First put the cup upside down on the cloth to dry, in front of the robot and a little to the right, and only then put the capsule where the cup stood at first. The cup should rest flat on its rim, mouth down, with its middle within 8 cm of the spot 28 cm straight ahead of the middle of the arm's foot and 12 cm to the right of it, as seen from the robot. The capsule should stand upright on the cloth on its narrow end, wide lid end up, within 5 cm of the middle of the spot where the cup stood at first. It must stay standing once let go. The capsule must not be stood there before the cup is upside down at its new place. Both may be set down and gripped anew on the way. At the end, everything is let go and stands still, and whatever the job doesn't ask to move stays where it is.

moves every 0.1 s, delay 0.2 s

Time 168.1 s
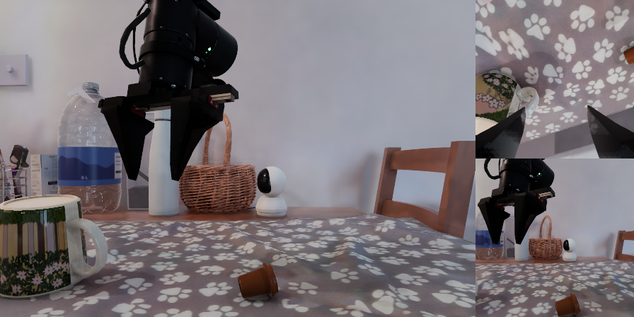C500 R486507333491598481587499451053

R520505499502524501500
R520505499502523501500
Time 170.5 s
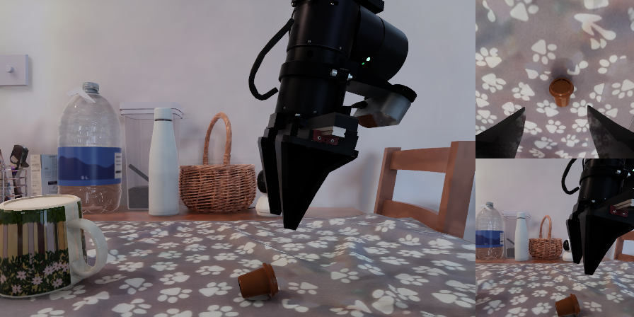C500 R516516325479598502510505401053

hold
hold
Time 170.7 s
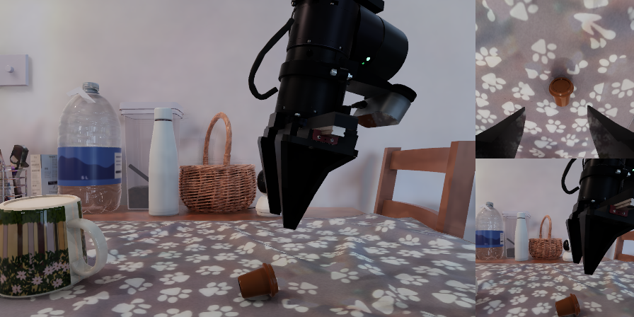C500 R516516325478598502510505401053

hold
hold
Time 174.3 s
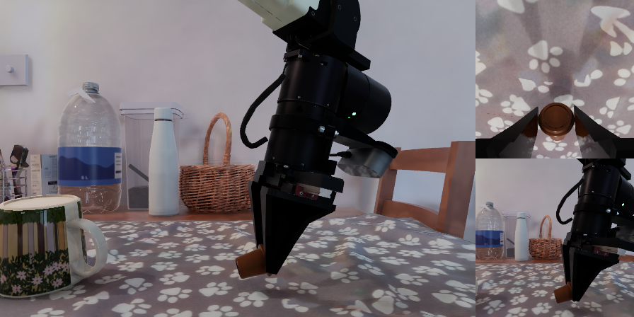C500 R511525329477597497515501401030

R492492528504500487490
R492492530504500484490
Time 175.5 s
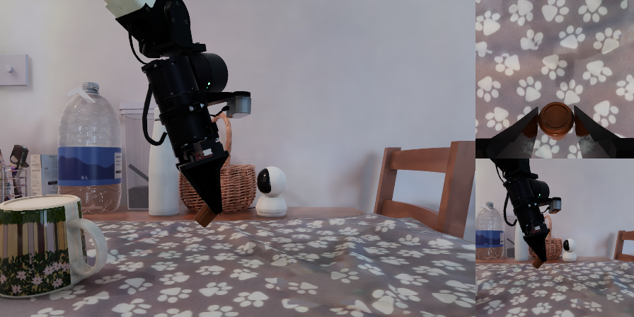C500 R498519358533594510525502403030

R499498523507500479490
R499498522507500479490
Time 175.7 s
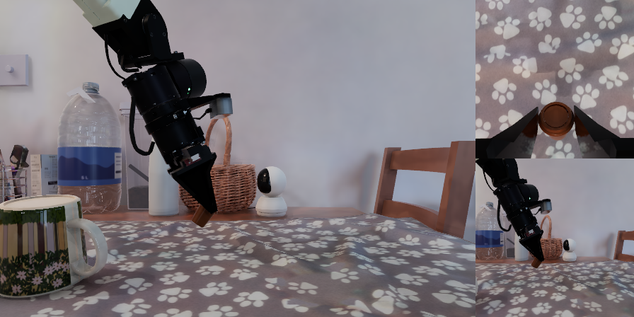C500 R497520363544589514528501404030

R500498521508499479490
R500499519508499479490
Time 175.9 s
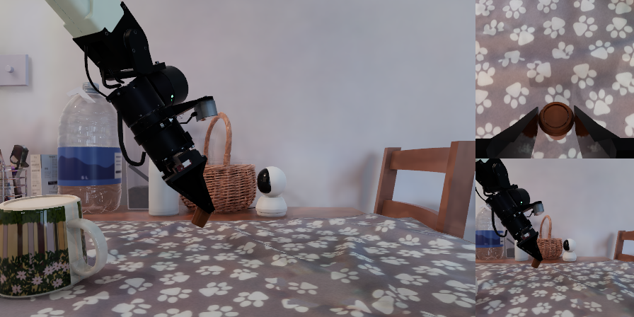C500 R495521367557580518530500404030

R501499517507499480490
R502499513505499486490
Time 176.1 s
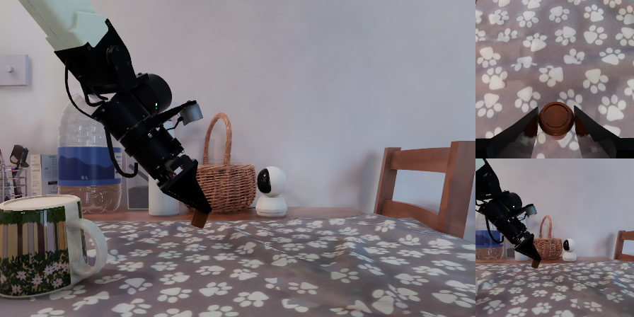C500 R495521370564574521530500405030

R502501509504499488490
R502502508504499488490
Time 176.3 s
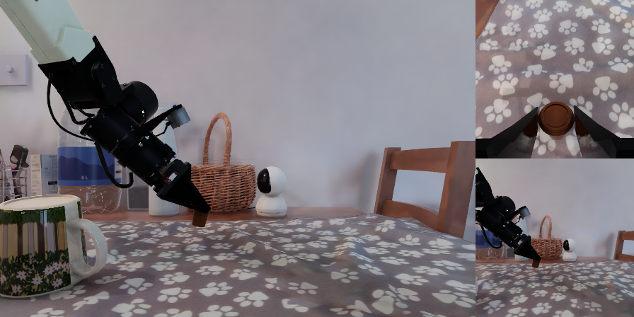C500 R494521372571566524532500405030

R500503508504499487490
R501501507503500491490
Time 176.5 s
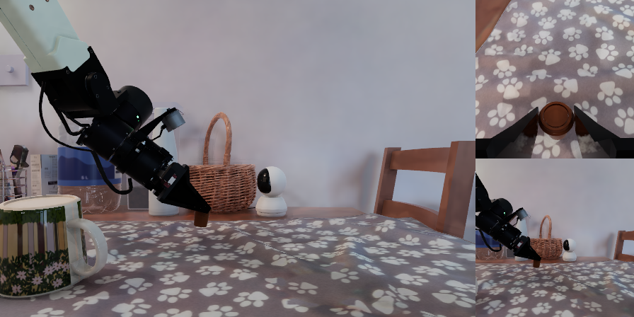C500 R494522374576559526533499406030

R502501505503500495490
R502504504502500497490
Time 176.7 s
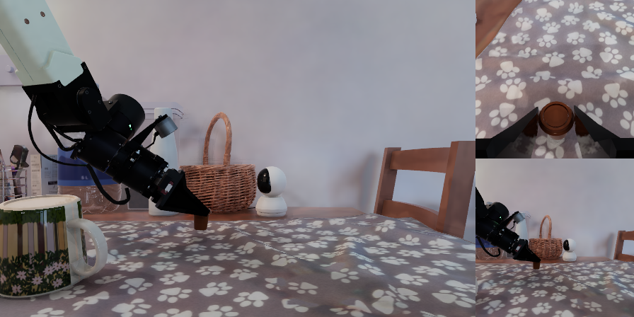C500 R494522375579555528534499406030

R501507504502500497490
R501506502
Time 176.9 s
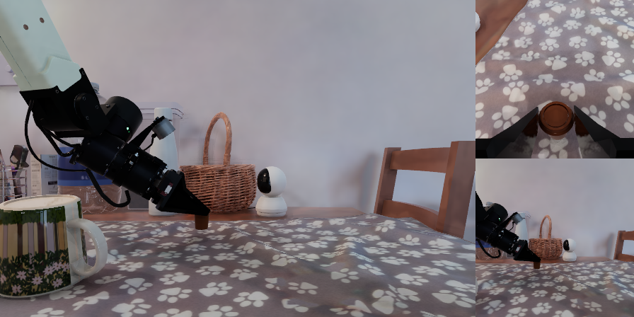C500 R494522375580553528534499406030

R501502502
hold
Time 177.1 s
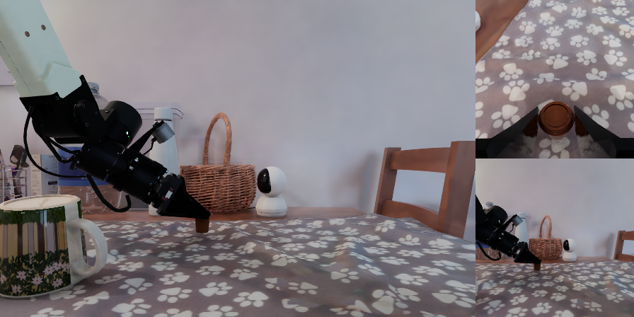C500 R494524376581552529534499406030

hold
hold
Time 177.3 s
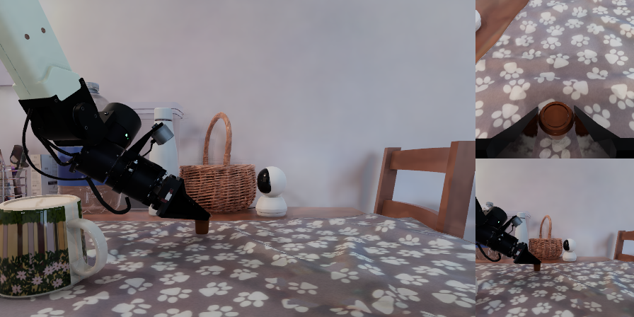C500 R494524376581551529534499406030

R501502501
R500504501
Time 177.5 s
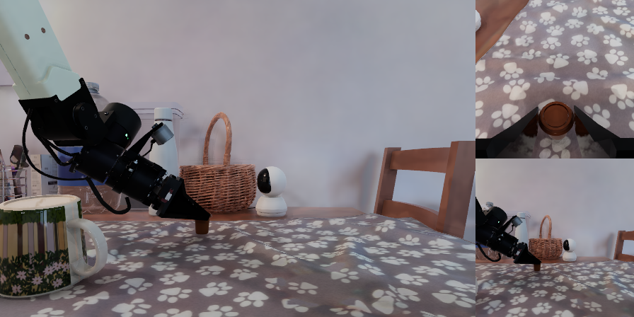C500 R494524376581551529534499406030

R500506500
R500507500
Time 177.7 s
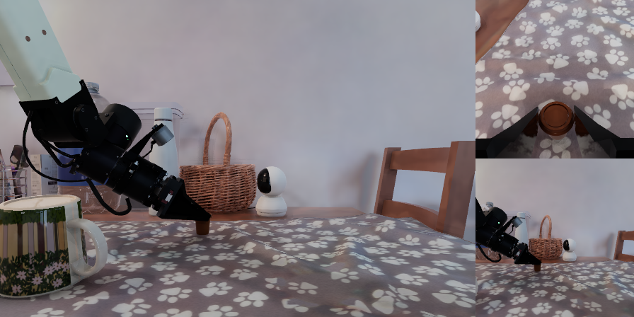C500 R494525376581551529534499406030

R500507500
R500506500
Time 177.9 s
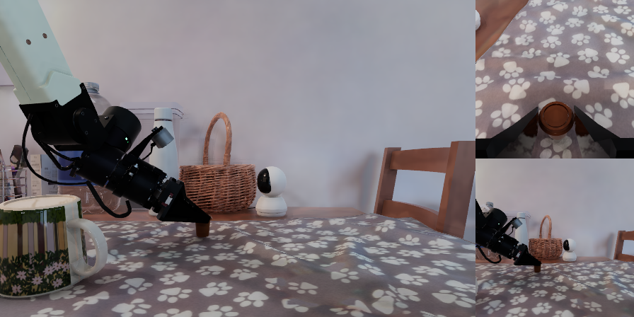C500 R494526376581551529534499406030

R500506500
R500507500
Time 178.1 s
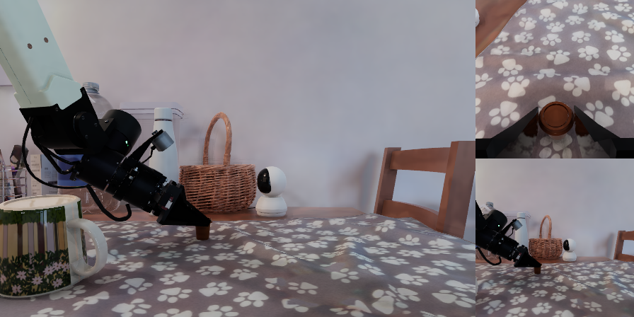C500 R494527376581551529534499406030

R499509499
R499511499
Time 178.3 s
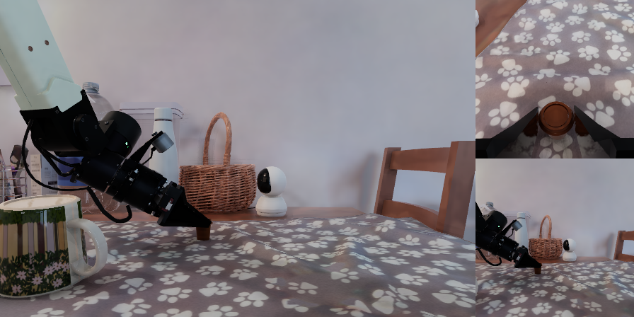C500 R494527376582550529534500406030

R500500500500500500490
R500500500
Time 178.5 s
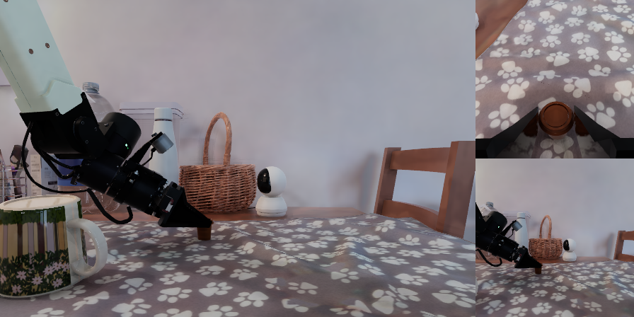C500 R495527377583548529533500406030

hold
hold
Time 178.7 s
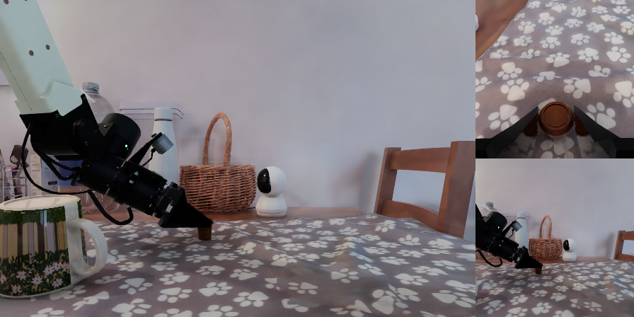C500 R495527377583548529533501405030

R499502499500500500537
R499502499500500500537
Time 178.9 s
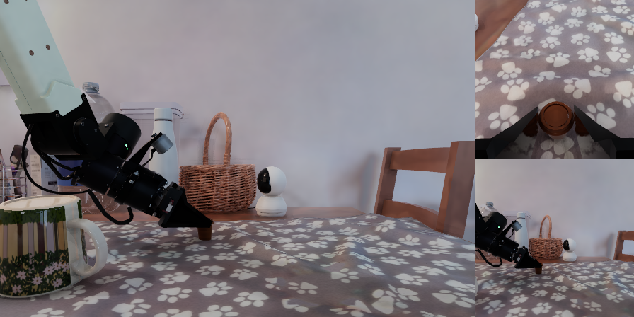C500 R495527377583548529533500405030

R500501500500500500526
R500500501500500500507
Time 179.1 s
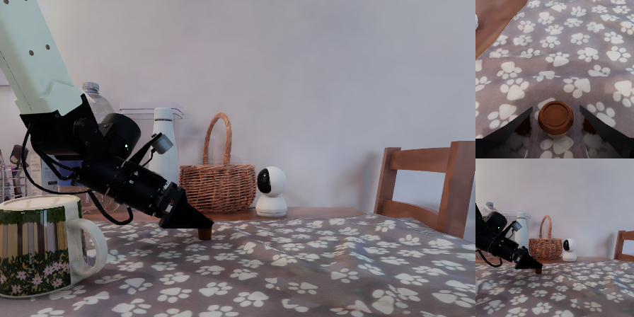C500 R495527376583548529533500405049

hold
hold
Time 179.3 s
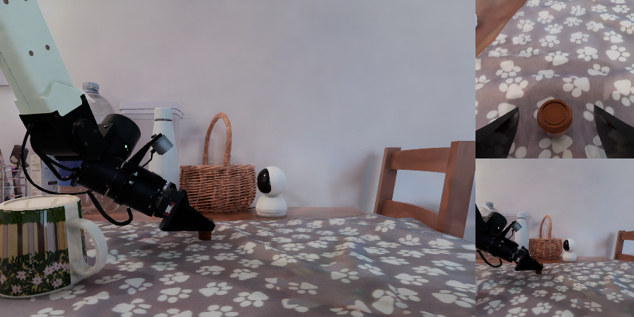C500 R495527376583548529533500405065

hold
R490490496
R480479493
R471461490
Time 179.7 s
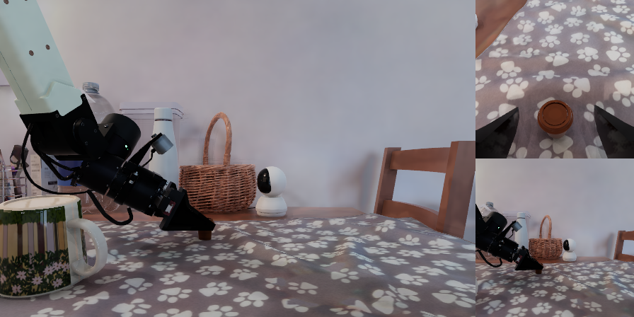C500 R494527376583549529533500406065

R470451487
R482467489
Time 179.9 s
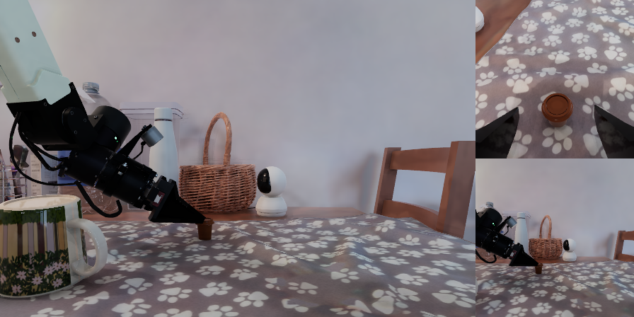C500 R490522375582549529534499406065

R494488493
R501502495
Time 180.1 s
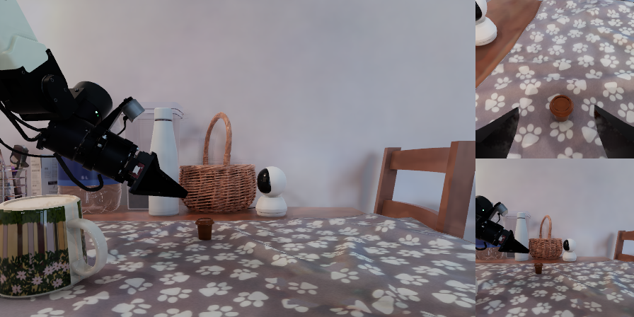C500 R484513374582548530534500406065

R501500497
R501500498
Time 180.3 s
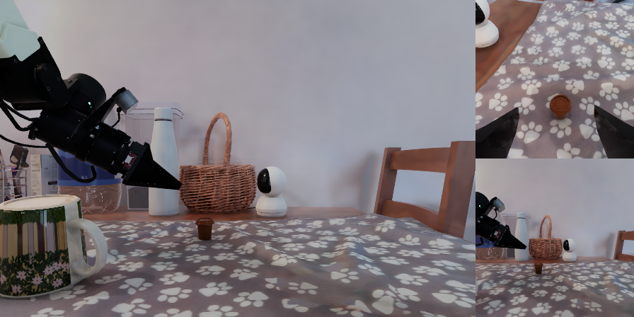C500 R483512373582548530534500406065

R502499498
hold
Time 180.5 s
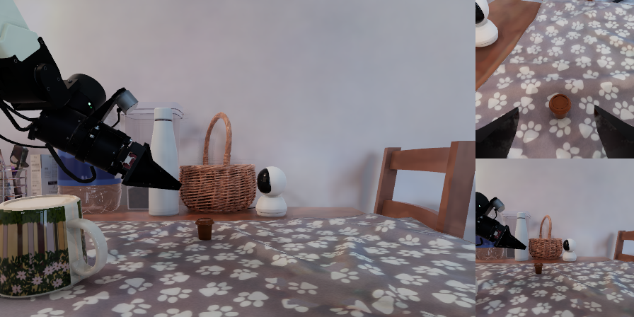C500 R483512373582548530534500406065

hold
hold
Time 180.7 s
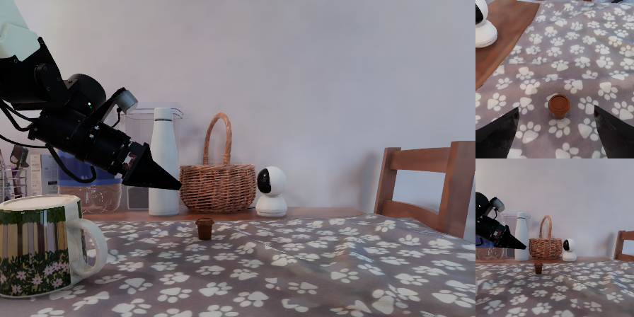C500 R483512373583548529534500406065

hold
hold
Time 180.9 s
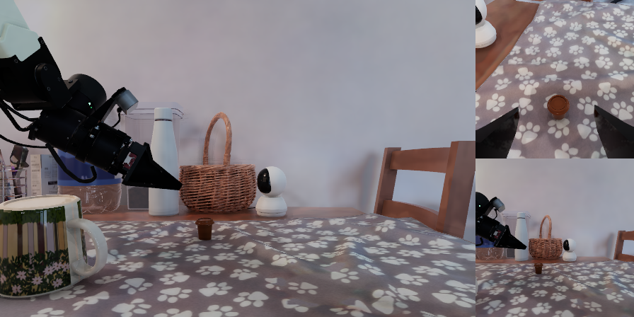C500 R483512373583548529533500406065

hold
hold
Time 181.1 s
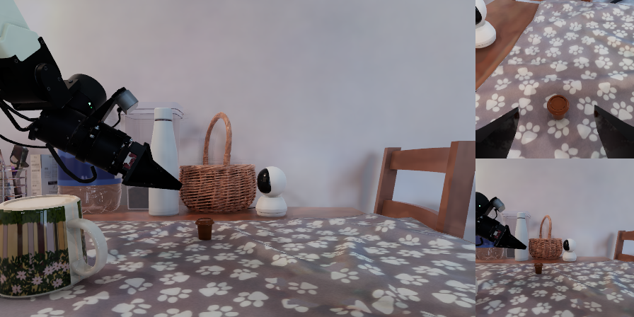C500 R483512373583548529533500406065

hold
hold
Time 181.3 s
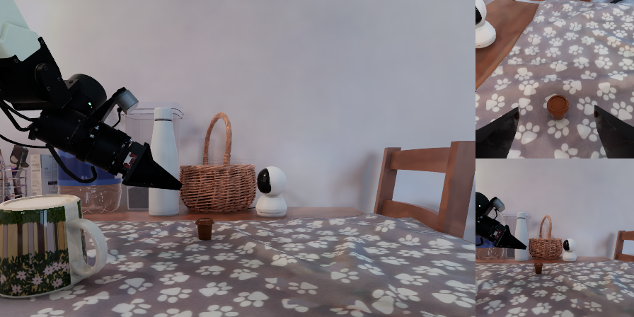C500 R483512373583548529533500406065

hold
hold
